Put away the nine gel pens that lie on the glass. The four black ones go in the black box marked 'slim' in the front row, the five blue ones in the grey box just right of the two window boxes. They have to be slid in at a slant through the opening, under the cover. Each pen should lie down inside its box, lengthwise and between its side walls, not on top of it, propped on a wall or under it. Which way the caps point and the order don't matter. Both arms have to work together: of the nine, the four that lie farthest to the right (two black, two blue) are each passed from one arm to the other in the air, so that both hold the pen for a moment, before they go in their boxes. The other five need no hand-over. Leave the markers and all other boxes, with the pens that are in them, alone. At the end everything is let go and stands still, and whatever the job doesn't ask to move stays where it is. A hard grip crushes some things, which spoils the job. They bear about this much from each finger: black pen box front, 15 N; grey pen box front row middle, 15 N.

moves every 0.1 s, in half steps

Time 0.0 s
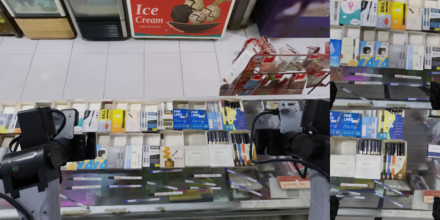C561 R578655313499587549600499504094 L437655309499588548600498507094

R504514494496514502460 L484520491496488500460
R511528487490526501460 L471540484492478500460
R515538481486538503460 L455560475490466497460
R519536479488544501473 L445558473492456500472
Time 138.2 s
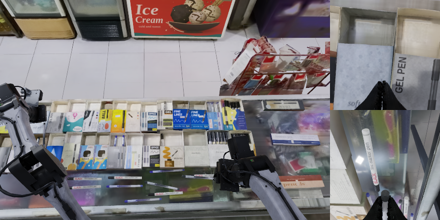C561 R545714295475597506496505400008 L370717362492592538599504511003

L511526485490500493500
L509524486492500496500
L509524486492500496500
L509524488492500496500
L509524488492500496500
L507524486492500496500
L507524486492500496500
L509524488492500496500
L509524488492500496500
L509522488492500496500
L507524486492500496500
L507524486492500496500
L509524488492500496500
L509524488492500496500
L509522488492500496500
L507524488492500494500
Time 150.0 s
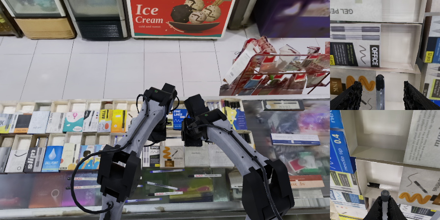C561 R518712334476596514505516401008 L491712335494600493498507600044

L513522489494494498500
L511518489494494498500
L511518489494494498500
L509518486494496498500
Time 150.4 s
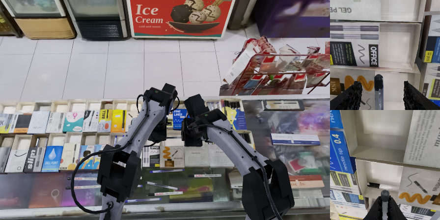C561 R518712334476596514505516401008 L491712335494600493498507600044

L509518486494496498500
L509516486492496498500
L511514489494496498500
L511512489494496498500
L511512489494496498500
L511512489494496498500
L511512489494496498500
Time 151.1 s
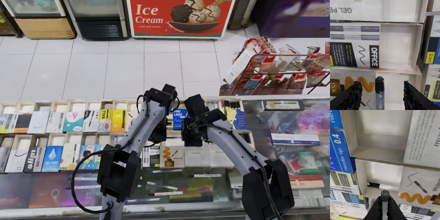C561 R518712334476596514505516401008 L491713335494600492498507600044

L511512489494496498500
L509512490494496498500
L504512492
L502508494
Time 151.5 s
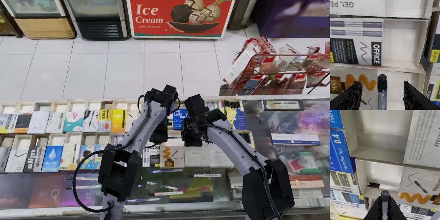C561 R518712334476596514505516401008 L492714334495599491497509600044

L500506494
L498504496
L498504496
L498504496
L498504496
L498504496
L498502498
L500502498
L500502498
hold
L498502498500500502460
L498502500500500502460
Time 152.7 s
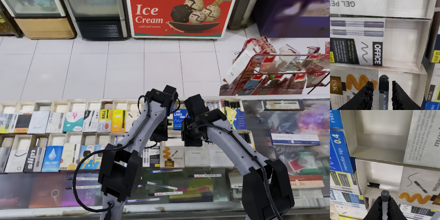C561 R518712333476596514505516401008 L492714334495599490496509599015

L498502500500500502479
L498502500498500500493
L498502500498500500493
L498502500498500502493
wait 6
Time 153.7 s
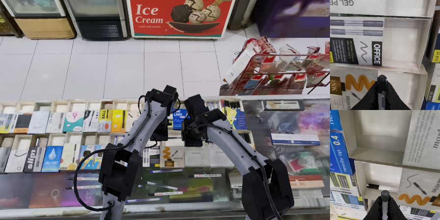C561 R518712333476596514505515401008 L493715334496599490497510599008

R498498500502500502523
R498498500500500502523 L496498498
R522482501500500500517
R548466501 L498492500
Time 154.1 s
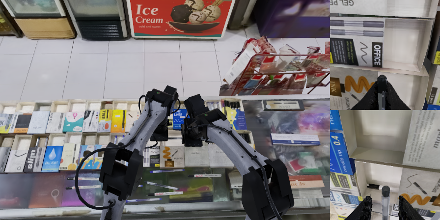C561 R518712334477596514505515401029 L493715334495599489496511599008

R568452494500486496540 L472490498
R585442485501476490540 L444488499
R561446477500474492540 L446488497
R544450470501466490526 L426480506506512504493
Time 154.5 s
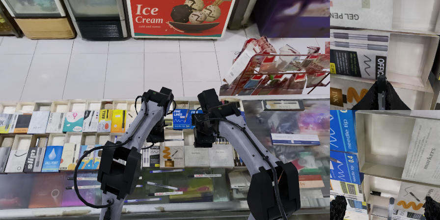C561 R529707335480597512510515402085 L488718332494599485494515599008

R536458466501462488515 L417464515512522507493
R538464466501464486500 L417458517514528509493
R546462467501462484500 L406452525517534511493
R550458469503460480500 L400452526517540515493
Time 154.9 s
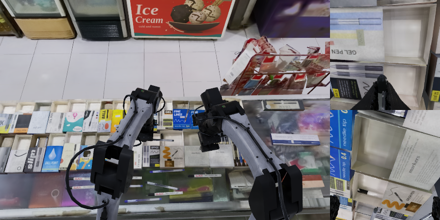C561 R533704331483598508527512404093 L477717334490598485503515599008

R546460473505464482500 L413456523517538515493
R550462471505462480500 L408456527519540517493
R554460469507460478500 L404456529519544517493
R550464473505466480500 L414456529519538515493
